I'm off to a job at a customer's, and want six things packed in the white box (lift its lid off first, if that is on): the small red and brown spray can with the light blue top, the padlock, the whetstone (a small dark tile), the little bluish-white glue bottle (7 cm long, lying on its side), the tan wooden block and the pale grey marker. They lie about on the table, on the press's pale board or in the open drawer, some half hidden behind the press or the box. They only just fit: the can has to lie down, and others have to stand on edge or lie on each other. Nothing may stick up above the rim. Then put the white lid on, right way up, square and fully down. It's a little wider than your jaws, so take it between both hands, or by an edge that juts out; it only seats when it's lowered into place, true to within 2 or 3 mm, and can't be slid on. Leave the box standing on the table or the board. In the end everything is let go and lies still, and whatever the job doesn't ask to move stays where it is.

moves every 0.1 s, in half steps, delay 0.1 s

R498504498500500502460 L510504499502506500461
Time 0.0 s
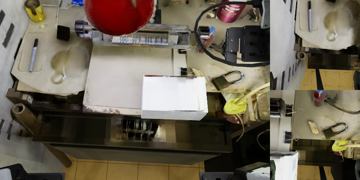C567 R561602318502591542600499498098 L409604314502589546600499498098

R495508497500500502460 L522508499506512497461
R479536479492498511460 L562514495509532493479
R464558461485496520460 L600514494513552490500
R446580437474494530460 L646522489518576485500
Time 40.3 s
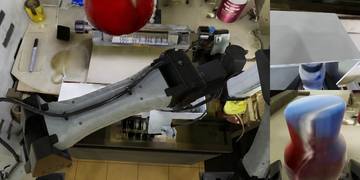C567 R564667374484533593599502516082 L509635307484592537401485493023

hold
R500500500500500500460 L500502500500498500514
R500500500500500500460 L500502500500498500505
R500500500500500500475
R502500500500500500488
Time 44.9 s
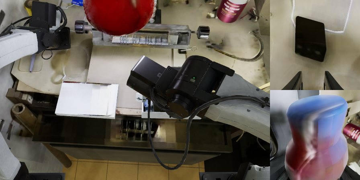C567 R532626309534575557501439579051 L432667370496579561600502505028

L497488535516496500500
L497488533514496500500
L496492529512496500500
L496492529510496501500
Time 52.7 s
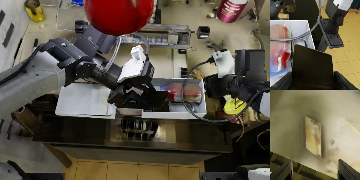C567 R562663330486585552595497531056 L509627295582548469473485405050

L542486540563496505490
L527476547548494495490
L524464543539496488490
L524456539532498485490
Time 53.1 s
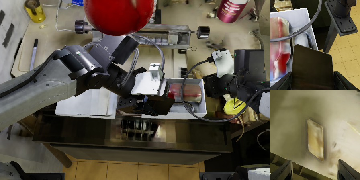C567 R561663330485584552595498531056 L512632294576562478473498404050

L524456539532498485490
L524456539532498485490
L524456539532498483490
L523456533528500484490
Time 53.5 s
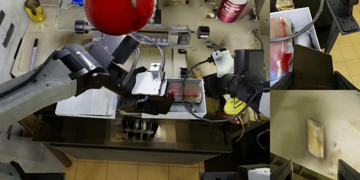C567 R561663330485584552595498531056 L513632296575563481474502403050

L522458523520502483490
L518462514512502486490
L511474505506502489490
L504486499501502494490
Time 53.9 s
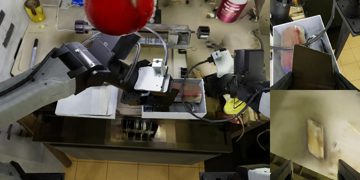C567 R561663330484584552595498531056 L515628300579561487475513404050

L501492494
L499494492
L499496492
L499496492
L499496494
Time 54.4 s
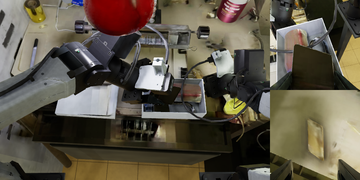C567 R561663330484584552595498531056 L516627300580559488475514404050

L497498494
L497500496
hold
L498504498
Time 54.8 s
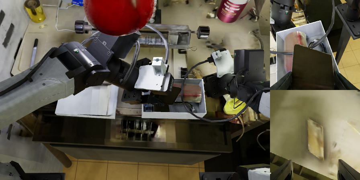C567 R561663330485584552595498531056 L516626300580558487474515405050

L498506498
L498506498
L498506498
L498504498
L498506498
L498506500
R500502502 L498508500
R500506502 L498510500499500504490
R497520510 L498524502497500510490
R497532519 L499536506496500517490
R492544531 L499550508496500527490
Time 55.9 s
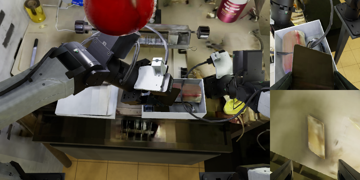C567 R561666330485585550595499531056 L515627299579560486474513404050

R492544542508500501500 L499562510497500535490
R492530544512500502500 L495556505499500535490
R494516541514500502500 L486546500501500532490
R493500537514500502500 L482530501501498522490
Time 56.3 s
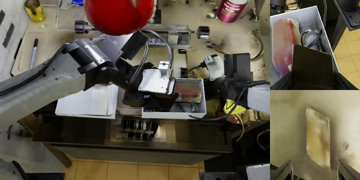C567 R560675332484587547595500532056 L515633298571568483472506404050

R494496531512500502500 L486520504502498514490
R495496523508502501500 L491518507503500510490
R498496516506502501500 L493516507503500510490
R500496512 L493516505503500510490
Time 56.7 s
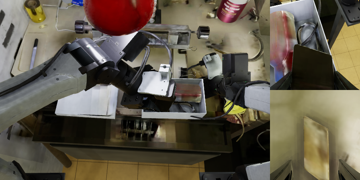C567 R559676335484585550595498532056 L514634298568571483472505404050

R499496510 L493516505501498510490
R499496510 L493516507501498510490
R499496510 L493516507501498510490
R501496508 L495514505501500508490
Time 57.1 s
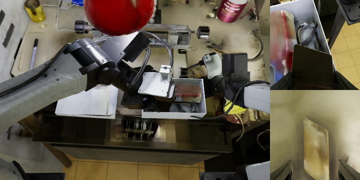C567 R559676335484585551595498532056 L514634298568572484471506404050

R501496506 L495514505499498506490
R501496504 L495514505
R501496504 L495512505
R501496504 L497510505
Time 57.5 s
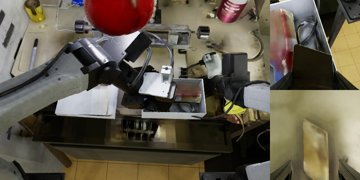C567 R559676336484584551595498532056 L514634298566573484471506405050

R501496504 L496506503
R501498504 L496504503
R501496504 L498504500
R501498504 L498504500
L498504500
L498504500
L496504501
L496504501
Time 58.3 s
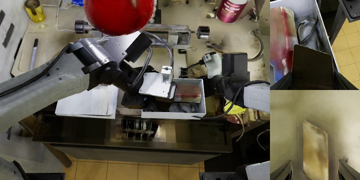C567 R559676336484584552595498532055 L513635298566574485471506404050

L496504501
L496504501
hold
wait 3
R500500500500500500463 L500500498500502500514
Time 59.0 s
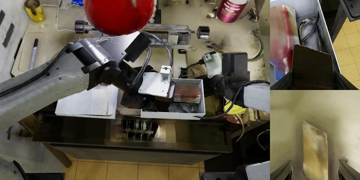C567 R559676336484584552595498532056 L513635299566574485472505404050

R500500500500500500463 L500500498500502500505
R500500500500500500481
R500500500500500500492 L511496490
R500500500500500500492 L513492492503504495500
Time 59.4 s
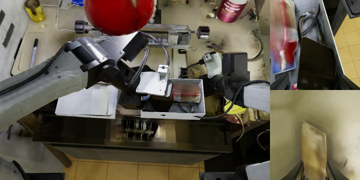C567 R559676336484584552595498532027 L511636299564575485473503404055

R500500500500500500492 L512492496503504495500
R500498500 L512492496503504495500
R500490500 L504484499501502496500
R500480500 L496476501
R510454497498498498490 L486466504504498483500
R519428489494498499490 L480456505506496469500
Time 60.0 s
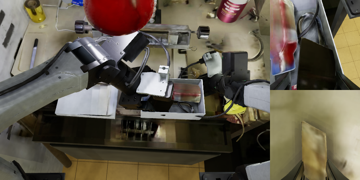C567 R559675337484584552595498532027 L511636299564575485473504404054

R546408467488492500490 L474446504508494458500
R566404442478486501490 L471440506508490454500
R548420424474474504490 L456438518501488464500
R511434420475462510490 L442436533494486473500
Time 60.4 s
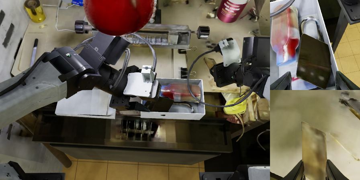C567 R569658338486584552595497530027 L506633299575565489477510403054

R463416425486448512490 L403442555482474472500
R434388433494440517490 L369456559471464470500
R416360435506434515490 L349474556465452471500
R405350433510432515490 L350482552462446473500
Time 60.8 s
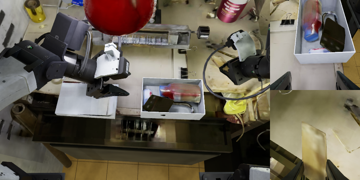C567 R567643332474585546587500549027 L489629310583556499496504400054

R402374409505424509490 L363492558465440485500
R402394395501420504490 L371500569467432495500
R410438380493414497490 L374516577469428507500
R417468373488410490490 L370532581466422519500
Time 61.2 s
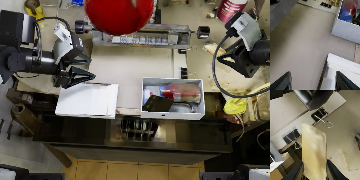C567 R554621326459581542565494575027 L466631321583553520531487406054

R415508361483400482490 L362550583466420527500
R415532357478392477490 L357562587464418531500
R431548371479404479490 L353566588469418535500
R458552391481422481490 L351570586469418537500
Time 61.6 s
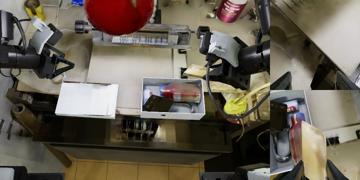C567 R539620309452586517521493598027 L447640332564568537566478428054

R487544423488452488490 L347566587471418539500
R500542443489472492490 L342560592474418540500
R506532459489486494490 L339550586480418541500
R505518467492490497490 L339544576482418541500
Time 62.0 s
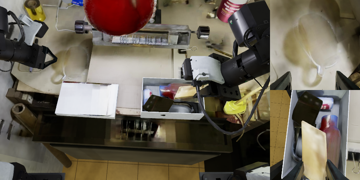C567 R535626301455589503496495600027 L426653343534585541590483461054

R504508471492494499490 L363538558487430534500
R504508471492494499490 L386534549494442527500
R502506473492496499490 L422524534499460518500
R502506473492496499490 L449516528504474514500
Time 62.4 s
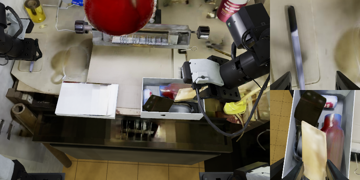C567 R535627301456590502494495600027 L410663351508592537599495490054

R502504475492496499490 L468498527507482509500
R503502479494498501490 L475488526509488507500
R502498484 L479486521509490505500
R499498490 L483486519507492503500
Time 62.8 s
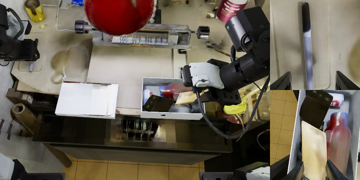C567 R536628298457590499492497600027 L407665352503593537600499495054

R497498496 L482486517507492503500
L484486516507492503500
L484488514507492503500
L487490510504494501500
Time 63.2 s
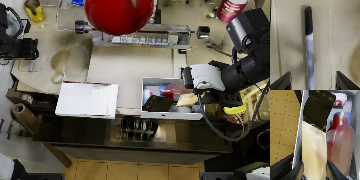C567 R536628297457590499492498600027 L406664353502592539600499497054

L493494505
L496496503
hold
hold
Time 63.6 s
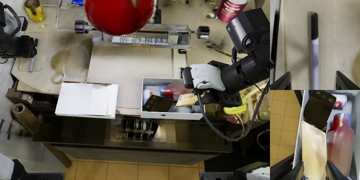C567 R536628297456590499492498600027 L405663354500592540600500499054

hold
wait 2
R498508500 L502506502500502500478
R498514498 L503510504500502500478
R493534497500506498490 L502530512500500500488
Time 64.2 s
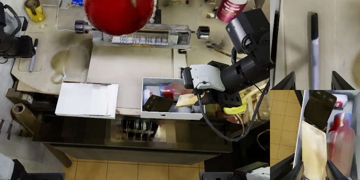C567 R536628297456590498492498600027 L405664354500592540600500499039

R490550497502510500490 L503546520
R490542501506512499490 L503552522
R493526507508512499490 L505548521
R492508511508516499490 L504532516
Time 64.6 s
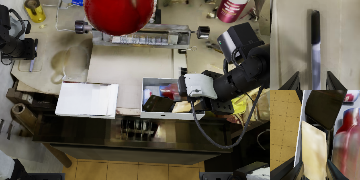C567 R534636295456590497495501600027 L404671356500592539600500500033

R490502512506522497490 L504522512
R490498514506526497490 L505512507
R492496515508528497490 L506510501
R494498515506526497490 L506510497
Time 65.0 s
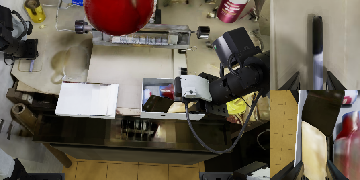C567 R532637295456590501502500600027 L404673359500591540600500500033

R496498513506526497490 L505508495
R498498512503518495490 L507510495
R502498512503514495490 L507510495
R515502508503496495490 L505510493
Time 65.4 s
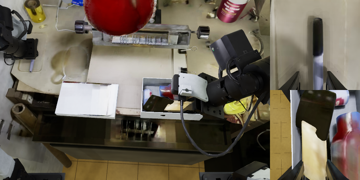C567 R530637296456590505512500599027 L404673359500591541600500500033

R525502504504480497490 L505510493
R531504502504468497490 L505508493
R530502500504462499490 L505508493
R518494499506470501490 L505506493
